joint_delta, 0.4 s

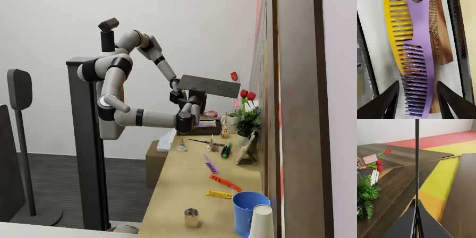R joints -14 64 -8 -98 -16 -76 4, 428 -197 396, 22 95 22, 8 -24 97, 2. L joints -47 75 -82 -101 85 20 14, 340 342 56, 35 -3 -94, -10 -99 0, 50. Camera 497 -1751 841, -10 93 -34, 99 11 0

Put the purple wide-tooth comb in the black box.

R500500500500500500500498 L474526498470511522500501
